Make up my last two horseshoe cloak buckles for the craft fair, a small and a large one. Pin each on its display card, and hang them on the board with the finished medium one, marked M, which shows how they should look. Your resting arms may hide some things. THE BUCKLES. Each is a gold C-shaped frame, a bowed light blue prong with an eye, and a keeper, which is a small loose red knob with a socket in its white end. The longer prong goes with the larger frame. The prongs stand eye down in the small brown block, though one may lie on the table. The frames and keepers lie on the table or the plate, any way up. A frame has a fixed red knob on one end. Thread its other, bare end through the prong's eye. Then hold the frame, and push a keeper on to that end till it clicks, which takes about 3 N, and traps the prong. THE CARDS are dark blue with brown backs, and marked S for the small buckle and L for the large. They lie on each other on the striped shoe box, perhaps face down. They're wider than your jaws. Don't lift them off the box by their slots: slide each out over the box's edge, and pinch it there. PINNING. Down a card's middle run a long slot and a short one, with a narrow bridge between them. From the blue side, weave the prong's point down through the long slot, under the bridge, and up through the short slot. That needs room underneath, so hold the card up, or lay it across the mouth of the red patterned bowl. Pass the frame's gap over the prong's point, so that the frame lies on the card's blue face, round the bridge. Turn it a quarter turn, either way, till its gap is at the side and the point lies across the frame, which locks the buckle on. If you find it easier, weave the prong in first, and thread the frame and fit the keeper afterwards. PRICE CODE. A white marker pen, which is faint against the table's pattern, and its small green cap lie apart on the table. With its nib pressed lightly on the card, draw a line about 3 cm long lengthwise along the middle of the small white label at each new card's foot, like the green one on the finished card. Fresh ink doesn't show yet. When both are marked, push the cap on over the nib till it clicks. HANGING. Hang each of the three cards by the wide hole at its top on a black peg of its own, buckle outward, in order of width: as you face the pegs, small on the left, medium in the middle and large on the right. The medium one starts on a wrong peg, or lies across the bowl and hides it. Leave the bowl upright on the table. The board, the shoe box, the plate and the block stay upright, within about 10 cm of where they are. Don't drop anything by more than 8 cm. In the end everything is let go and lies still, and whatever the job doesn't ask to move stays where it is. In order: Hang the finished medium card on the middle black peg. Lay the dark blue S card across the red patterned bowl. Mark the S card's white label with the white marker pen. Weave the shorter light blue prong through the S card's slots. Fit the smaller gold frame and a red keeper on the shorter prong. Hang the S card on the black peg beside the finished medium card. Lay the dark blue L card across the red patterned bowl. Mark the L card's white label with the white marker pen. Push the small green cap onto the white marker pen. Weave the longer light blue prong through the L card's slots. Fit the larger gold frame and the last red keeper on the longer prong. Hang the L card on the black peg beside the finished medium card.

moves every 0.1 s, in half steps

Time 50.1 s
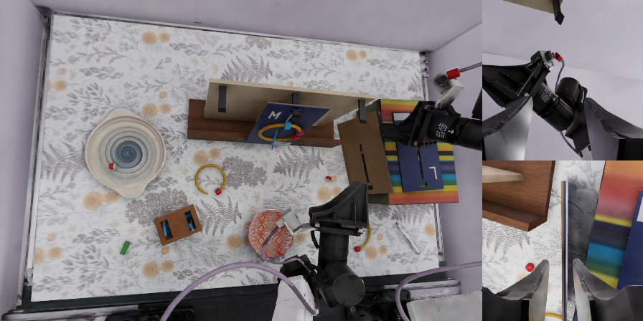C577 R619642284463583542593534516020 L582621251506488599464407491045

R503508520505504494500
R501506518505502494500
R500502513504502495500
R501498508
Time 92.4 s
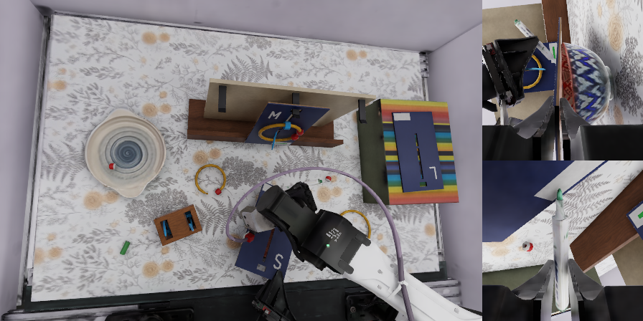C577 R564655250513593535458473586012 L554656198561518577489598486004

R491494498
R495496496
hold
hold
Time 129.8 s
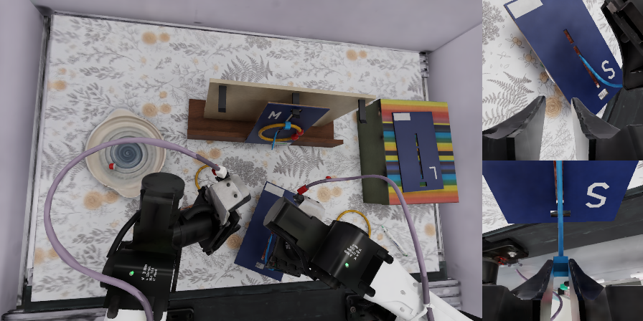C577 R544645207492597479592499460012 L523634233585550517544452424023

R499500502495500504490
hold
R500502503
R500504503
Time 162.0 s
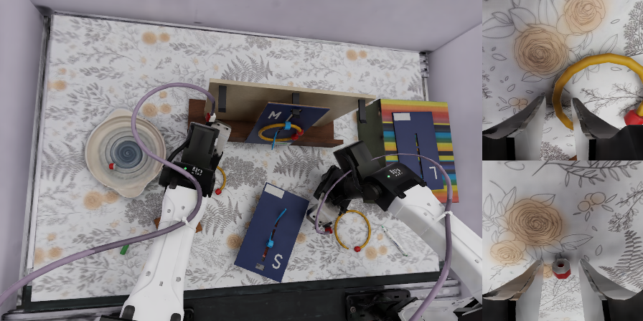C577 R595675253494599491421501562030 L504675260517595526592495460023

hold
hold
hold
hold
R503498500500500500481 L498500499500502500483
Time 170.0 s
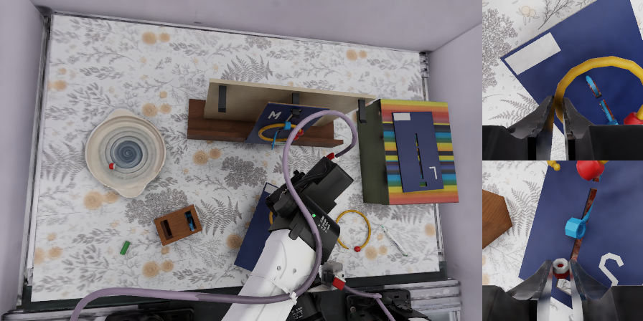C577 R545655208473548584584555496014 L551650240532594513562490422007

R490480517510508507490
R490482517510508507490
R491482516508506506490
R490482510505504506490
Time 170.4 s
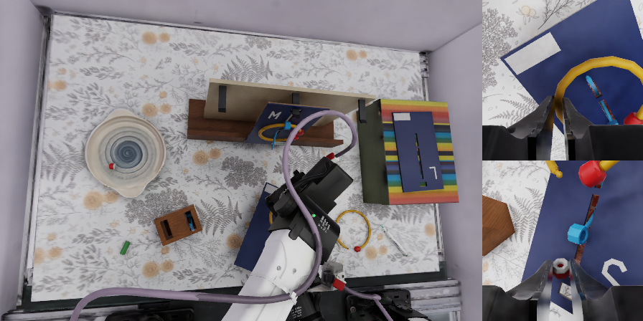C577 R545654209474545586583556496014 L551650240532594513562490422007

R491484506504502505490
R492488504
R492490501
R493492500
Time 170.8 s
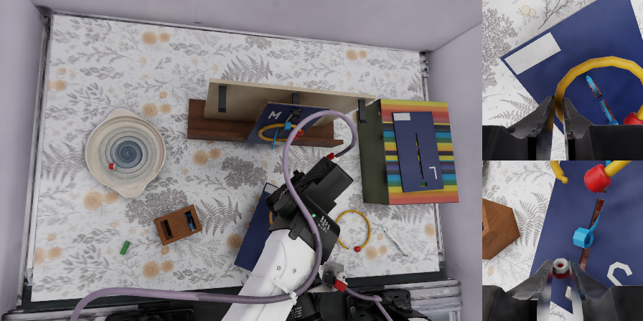C577 R544653210474543587582557496014 L551650240532594513562490422007

R496496499
hold
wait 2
R502510501 L498508499496500502493
R503518502 L497514500493498502493
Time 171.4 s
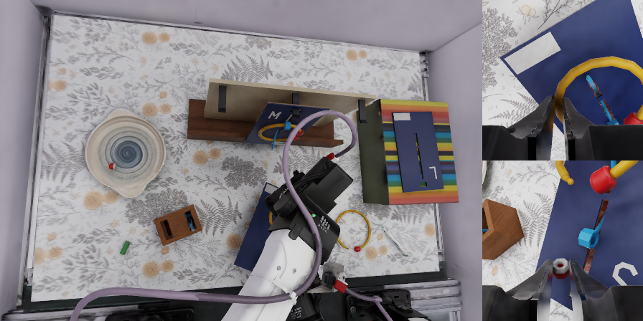C577 R543652210474543587581558496014 L551650240532594512562489422007

R502524504 L496520502491498506493
R505532504 L498526503488496506493
R509528504 L500532503488496506493
R514526505 L505528504490498503493
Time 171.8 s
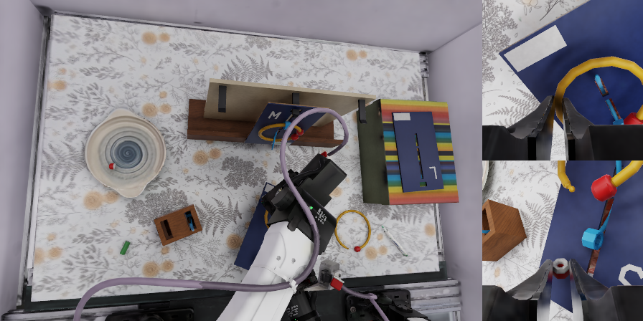C577 R542653211473542587580560496014 L548654240528596508563488423007

R518522506498498493490 L508522503494498501493
R518522506498498493490 L509518502
R518522503498498493490 L510518500
R517524500498496493490 L510518500
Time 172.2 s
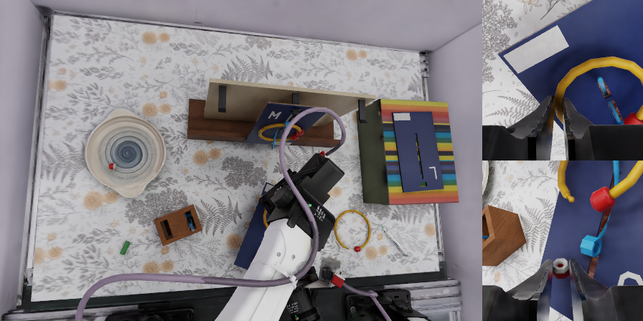C577 R542653212474541587580560495014 L548655240527596508564488424007

R516522502498496493490 L512516501
R518524503496496492490 L512514504
R516522502496496492490 L512512504
R514522501496494492490 L510512503
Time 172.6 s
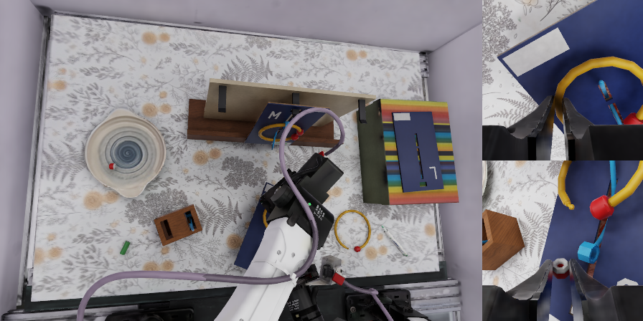C577 R543654214475541588580560495014 L548656240527596507564488424007

R514522501496494492490 L509508502
R514522501496494492490 L507502500
R514522501495494494490 L506498499
R514522498495494494490 L504498498
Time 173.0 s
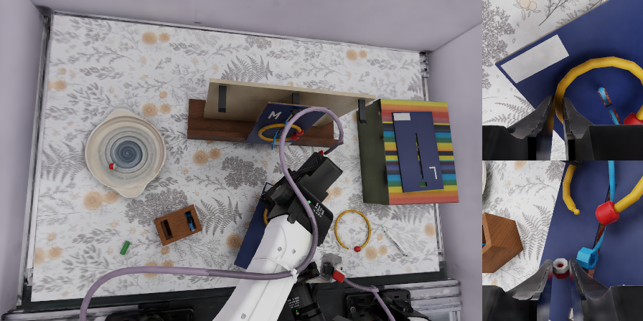C577 R544654215475541588580559495014 L549657240527596507564487424007

R514522495495494494490
R513520492496494495490
R512520491496494495490
R512520491496494495490
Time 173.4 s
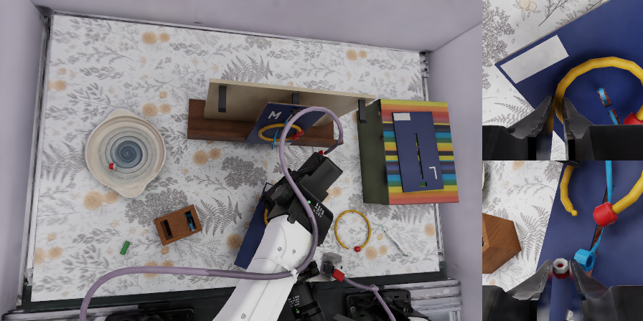C577 R544654215475541588580559495014 L549657240528596507564487424007

R510518493496494495490
R510516493496494495490
R509512494496496495490
R508506496
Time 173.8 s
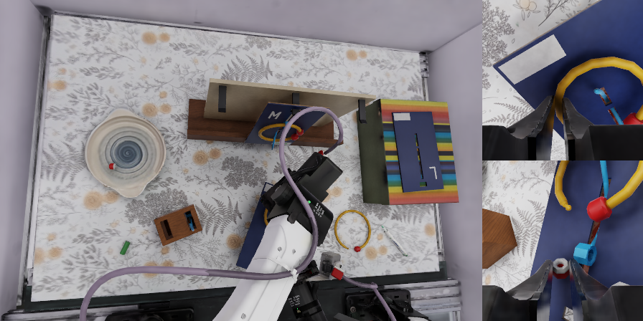C577 R544656214473542587581559496014 L549657240528596507564487424007

R507504498
R506502499
R506502499
R504502501
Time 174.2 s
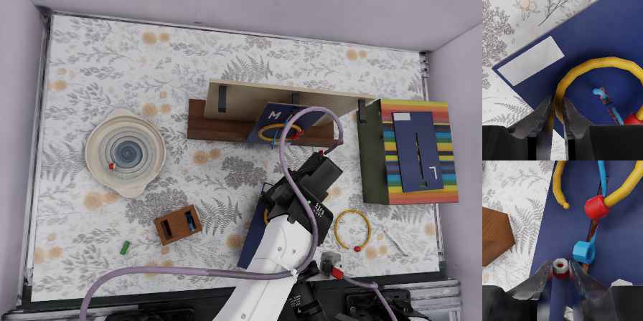C577 R545656214473543586581558496014 L549657240528596507564487424007

R504502501
hold
hold
hold
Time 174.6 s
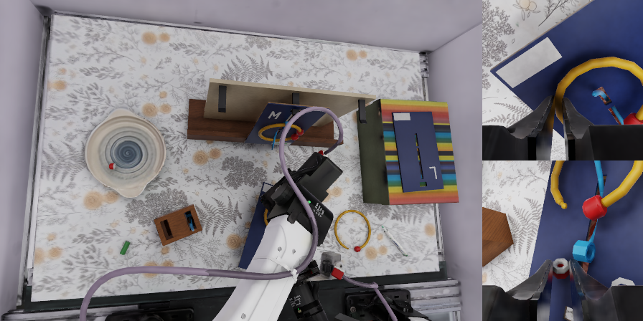C577 R545657214474543586582557496014 L549657240528596507564487424007

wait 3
R498500496 L498498496500498500493
R496500492 L499500492498496499493
R499500492500496500490 L497500488498492499493
R499498492502492501490 L494502485497490500493
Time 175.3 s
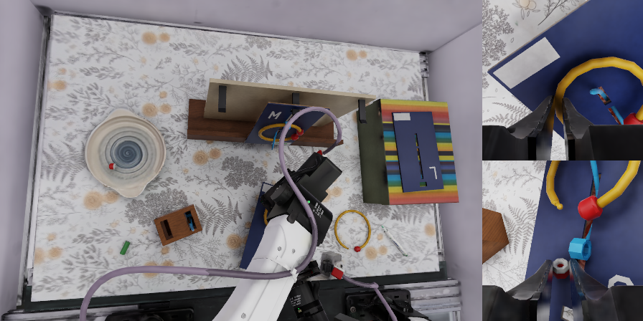C577 R546657214474544586583556496014 L549658239527596506566486426007

R499494494502486504490 L495500484497490500493
R497494490500478503490 L496492485501490498493
R492494494499480504490 L498490483501490498493
R488494499499486504490 L496488482503490500493
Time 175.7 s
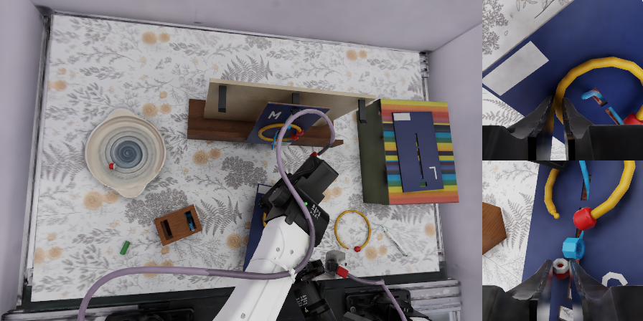C577 R548657213469544585583556501014 L548659238526596505569485429007

R484494501499490504490 L496488482503490500493
R484494501500492503490 L495490484503490500493
R486494502499494504490 L494490488503492500493
R488494503499496504490 L493488492504494501493
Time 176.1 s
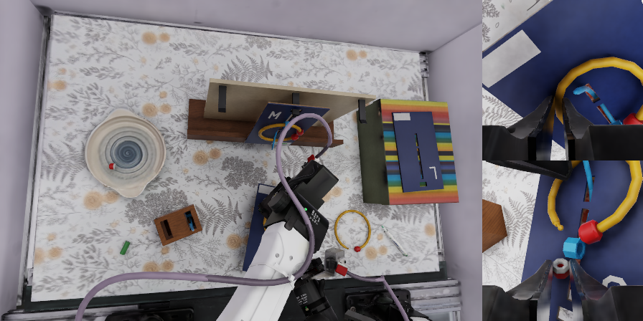C577 R548657213468544584583556502014 L548659235526596505571484431007

R488494503501496506490 L494488495504496501493
R489494502 L494488498
R489494502 L494488498
R489494502 L494488498
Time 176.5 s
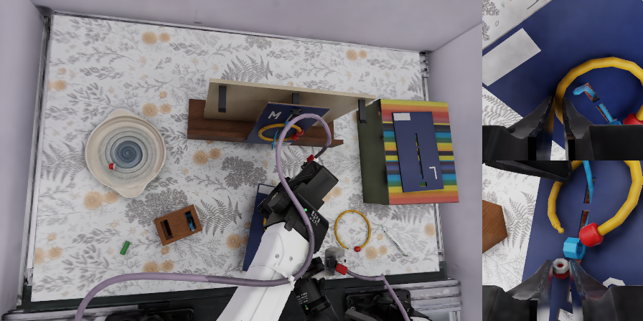C577 R548657214468544584583556503014 L548659235526596506572484432007

R487494500 L494490498
R488494499 L497490500
R491494498 L499496502
R491496498
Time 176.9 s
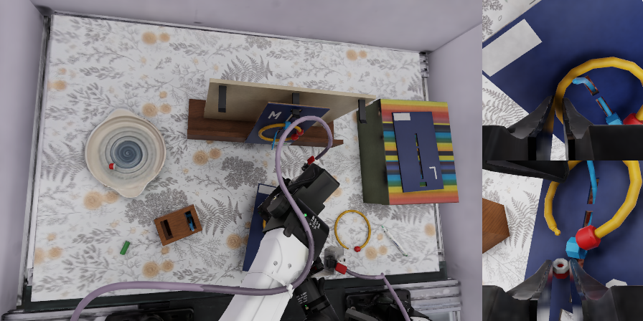C577 R547657214466544583582557504014 L548658235526596508572486432007

R493496500
R496498499
hold
hold
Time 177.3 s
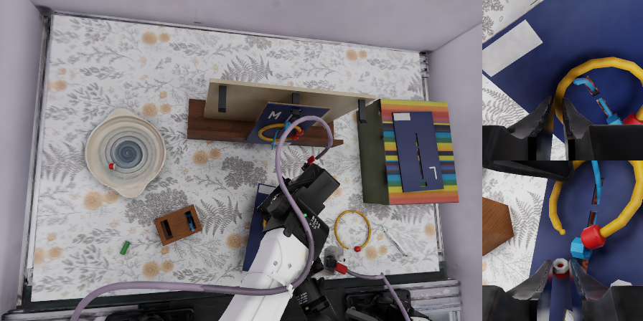C577 R546656214465543584581558504014 L548658235526596508572486432007

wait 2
R498504499 L497502498500496500493
R500504497 L495504496500492500493
R500506497 L492502494503488500493
R500506497 L494496495504486498493
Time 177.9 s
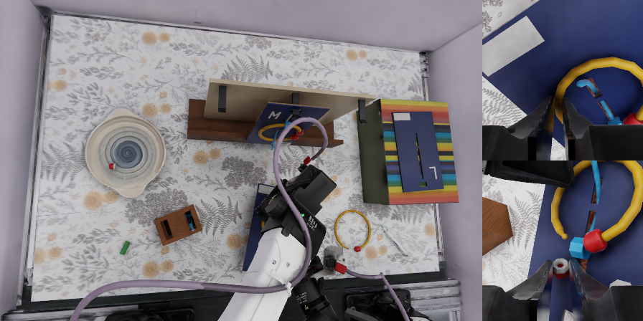C577 R546657214466543583582558504014 L547659234525596508575486435007

R498506499 L494490498505484496493
R498506499 L494492498504484498493
R501506498 L497494500504488498493
R501504498 L499494502504492498493
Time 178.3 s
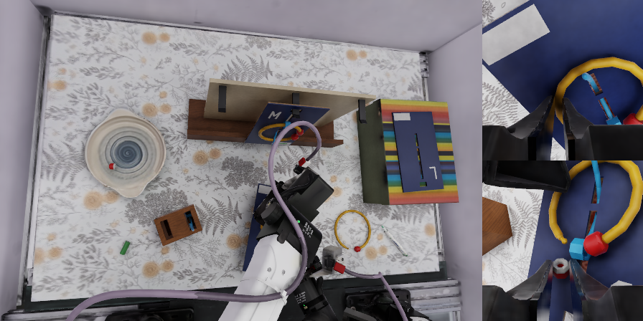C577 R546657214466543584581558504014 L546659233525596511579486440007

R503504500 L500492503504496498493
R503504500 L500490503
R503504500 L500490503
R503504500 L500490503
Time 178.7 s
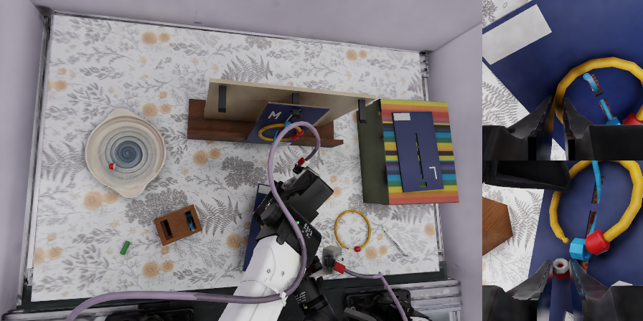C577 R546657214465543584581558504014 L546659234525596512579487440007

R503504500 L500492503
R503504500 L500496503
R503504500 L500498500
R504504498
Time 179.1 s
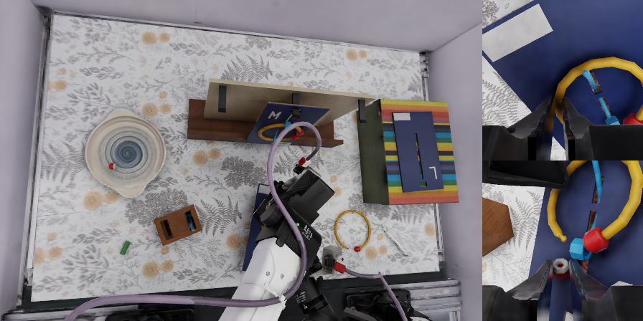C577 R546657214465543584581559503014 L546658234526596513579487440007

R504504498
R504504498
R504504498
R504504498
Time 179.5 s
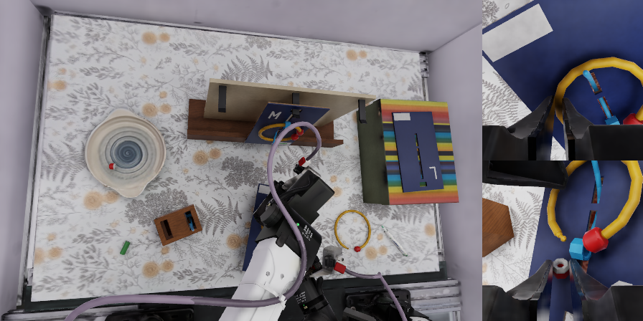C577 R546657214466542584581559503014 L546658234526596513579487440007

R503504500
R503504500
R503502500
R503502500
R503504500
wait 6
L500502500506498499493
L498502499511498498493
L498502499517498498493
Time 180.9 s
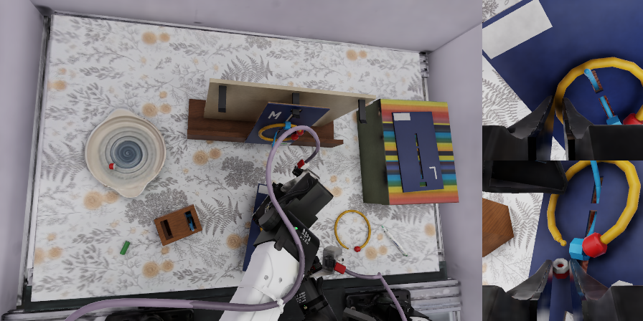C577 R546657214466542584581559503014 L545659233525596515579488440007

L502498504521496495493
L506498509522496494493
L504500511522496494493
L506500512515496496493
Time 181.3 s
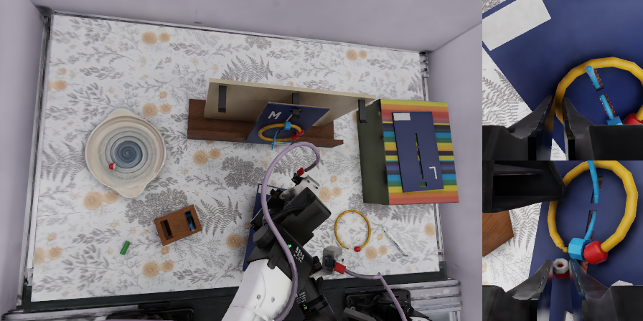C577 R546657214466542584581559503014 L545659232527593524580492440007

L506498512510498497493
L506498512507498498493
L506500509
L504500508
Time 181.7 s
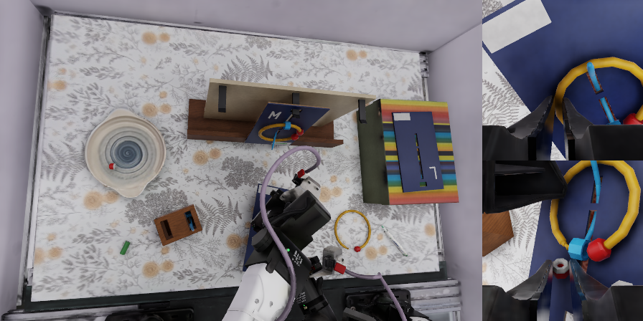C577 R546657214466542584581559503014 L545659232528592526580493440007

L502500507
L502500504
hold
hold
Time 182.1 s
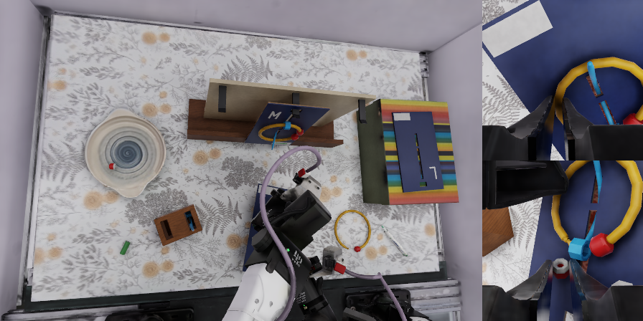C577 R546657214466542584581559503014 L546658233528592527580493441007

hold
hold
hold
L501500496
L501500496
L502500494
L501498496
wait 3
R500500500 L500498497
R500498500 L499498494
L502498494
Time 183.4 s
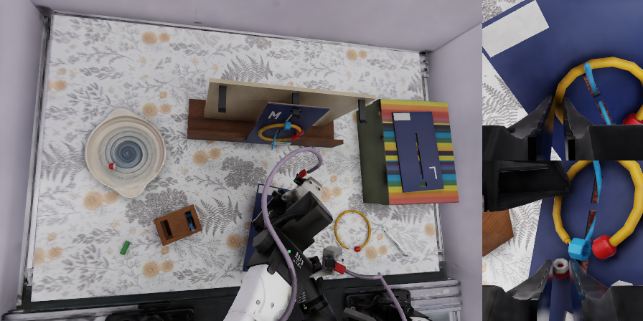C577 R546657214466542584581559503014 L546658233528592528580493441007

L502498494
L502500497
L502500497
L502500497
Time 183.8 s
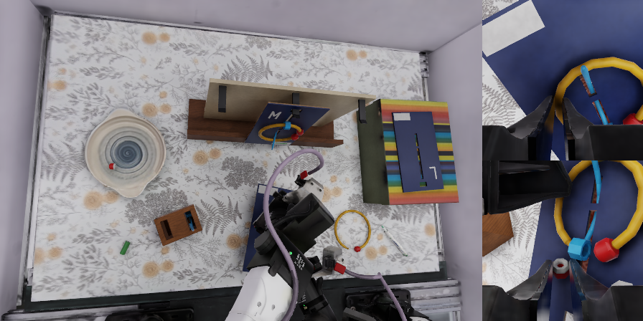C577 R546657214466542584581559503014 L547658232529592528580493441007

L504500498
hold
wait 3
L500500500497496500493
R500496500 L497502500496492502493
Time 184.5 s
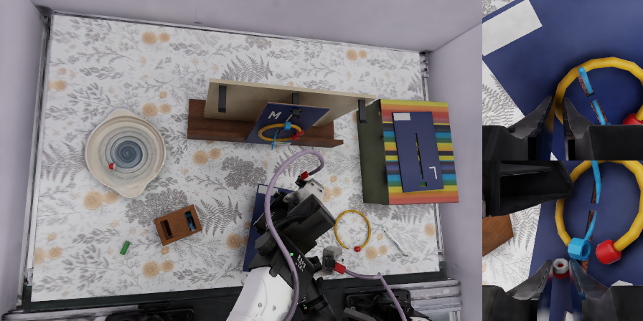C577 R546657214466542584581559503014 L547658232528592528581493441007

R500496500 L496502499496488502493
R500496500 L493502500496486502493
R498496499 L493502500496484502493
R498496499 L493502500497484500493
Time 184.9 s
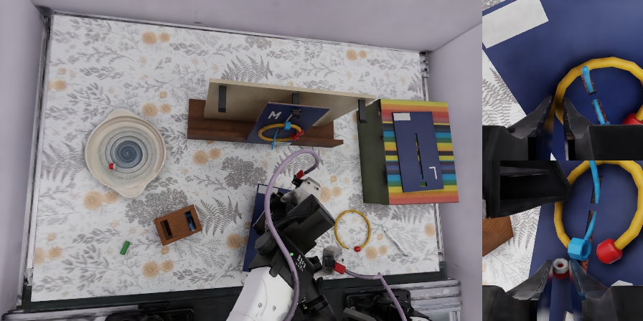C577 R546657214466542584581559503014 L546658231526592528584493446007

R498496499 L494502501497482500493
R500496500 L492502501497482500493
L492502501497482500493
R500496500 L490502500497482500493
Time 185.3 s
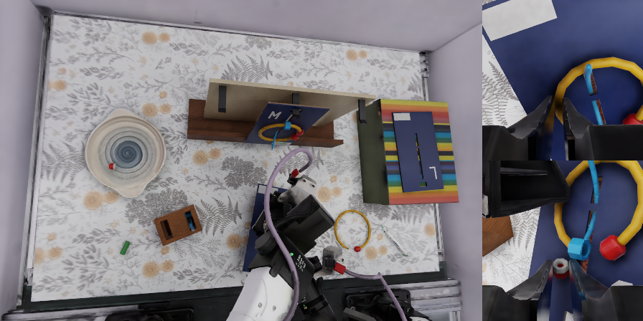C577 R546657214466542584581559503014 L545659231524593529588492453007

R500496500 L489502502497482500493
L489502502497482500493
R500496500 L487502500497482500493
R500496500 L487504500497482500493
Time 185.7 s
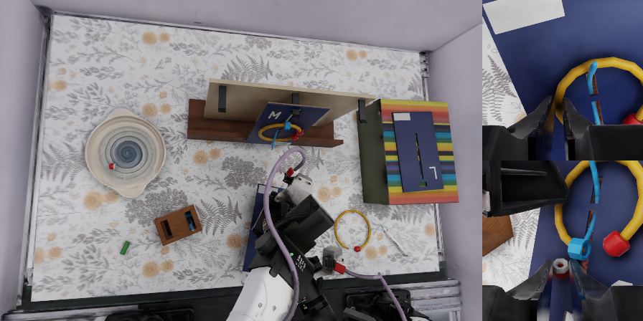C577 R546657214466542584581559503014 L545659231522593529591491460007

R500496500 L488502499497482500493
R500496500 L488502496499482502493
R498496499 L489502494498482503493
R498496499 L490502493499482502493
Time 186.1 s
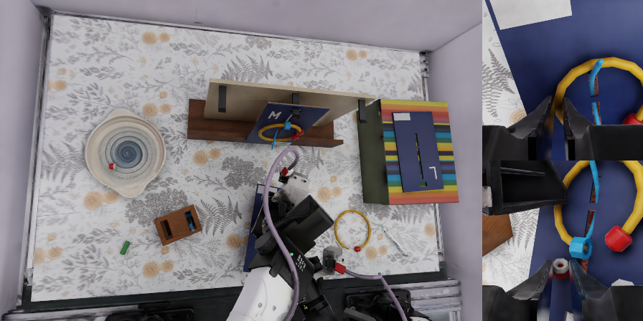C577 R546657214466543584581558503014 L544659231520594530594491468007

R498496499 L489502494499482502493
R497496500 L489502494499482502493
R497496500 L490502493499482502493
R497496500 L489502492499482502493
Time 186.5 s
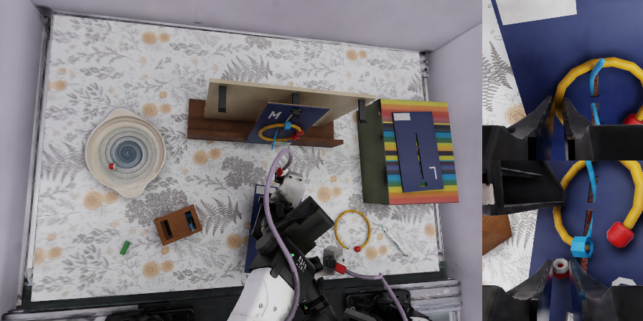C577 R547657214466543584581558503014 L544659230517594530596490475007

R497496500 L490500493499482502493
R496496499 L489500492499480502493
R497496500 L488500493499480502493
R497496500 L489500492499480502493
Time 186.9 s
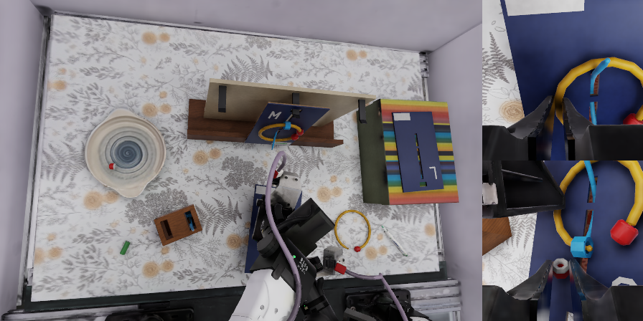C577 R547657214466543584581558503014 L544659229514594530598490484007

R497496500 L489500494499482502493
R497496500 L489500494499482502493
R496496499 L489498494499482502493
R497496500 L490498493500480503493
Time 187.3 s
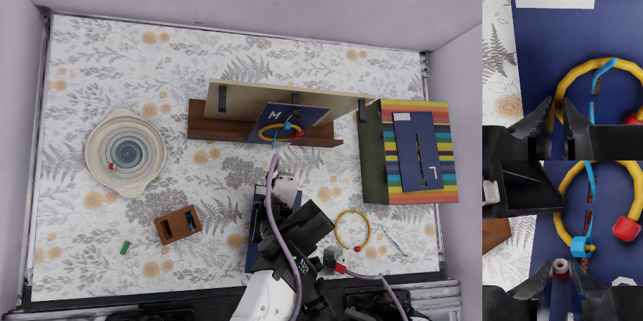C577 R547657214466543584582558503014 L543659228512595530599490492007

R497498500 L489498494500486503493
R497498500 L491498496500490503493
R497498500 L491496498500494503493
L492496501
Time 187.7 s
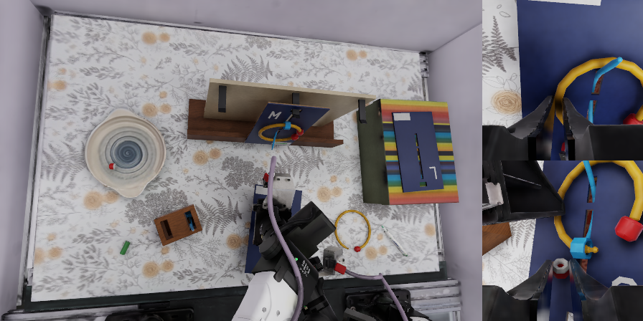C577 R547657214466543584582558503014 L543659228510595530599491496007

L492496501
L492496501
L493496502
L494496501
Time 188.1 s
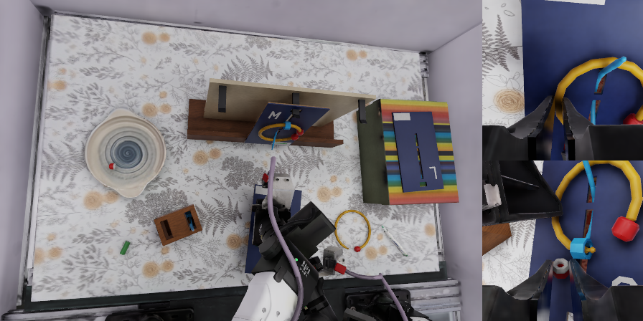C577 R547657214466543584582558503014 L542659228509595531600492497007

L497496500
L499498502
hold
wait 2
L501500498500494500493
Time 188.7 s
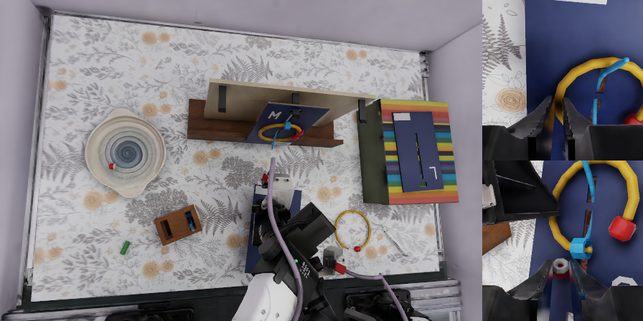C577 R547657214466543584582558503014 L542659228509595531600492497007

L500500497499488502493
L500500497499482504493
L498500496499478504493
L500500497499476504493
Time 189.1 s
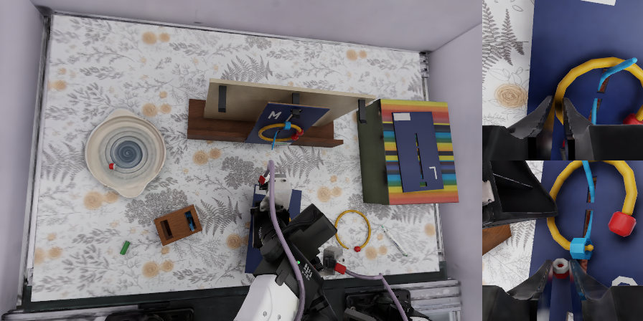C577 R547657214466543584582558503014 L541658227505595532600493505007

L500502497498474506493
L498504496496474505493
L501506496496474505493
L504510495495474504493
